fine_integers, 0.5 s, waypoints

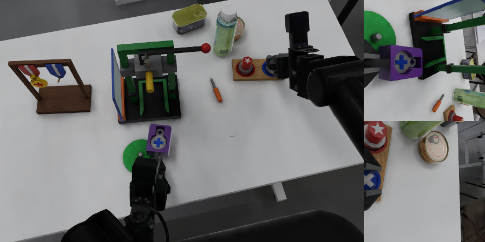R 631 -311 61, 66 1 -75, 2 -100 0, 26. L 386 58 51, 79 -22 -57, -27 -96 0, 12. Camera 136 32 900, 39 -6 -92, -16 -99 0
63120,-31143,6083,-29319,-324,-11072,2595,38628,5766,5102,26548,-3601,13858,1214

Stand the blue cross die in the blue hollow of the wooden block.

63486,-31222,5826,-29301,-288,-11106,0,38608,5737,5105,26547,-3604,13864,0
